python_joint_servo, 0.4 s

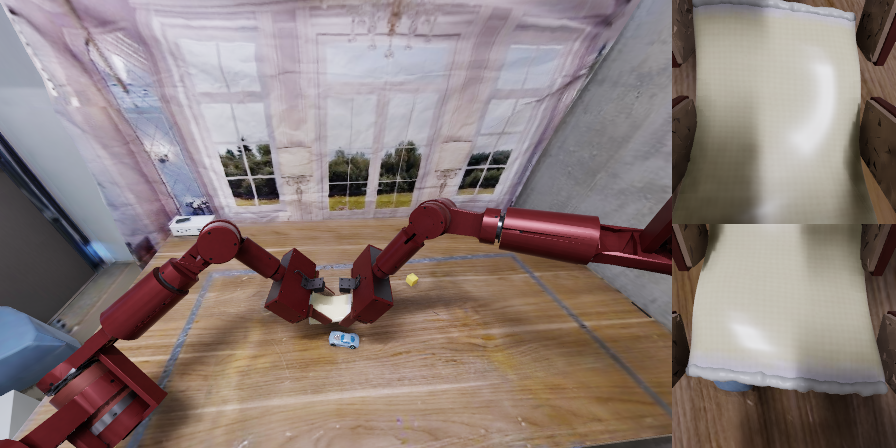R joints 31 90 -21 -58 125 56 -40, 580 -36 93, 2 43 -90, 100 -4 0, 74. L joints 3 96 -45 -67 -72 83 38, 582 11 88, -5 -70 -71, -100 7 0, 62. Base. Camera 266 -2 569, 80 -1 -60, 1 -100 3
right.servo_j([0.536, 1.575, -0.373, -1.011, 2.179, 0.974, -0.695])
right.gripper.move(0.074)
left.servo_j([0.046, 1.680, -0.792, -1.164, -1.253, 1.442, 0.671])
left.gripper.move(0.062)
base.move(0.000, 0.000, 0.000)

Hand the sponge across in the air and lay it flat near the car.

right.servo_j([0.602, 1.423, -0.399, -1.140, 2.169, 0.919, -0.582])
left.servo_j([0.062, 1.596, -0.794, -1.230, -1.226, 1.485, 0.627])
left.gripper.move(0.044)
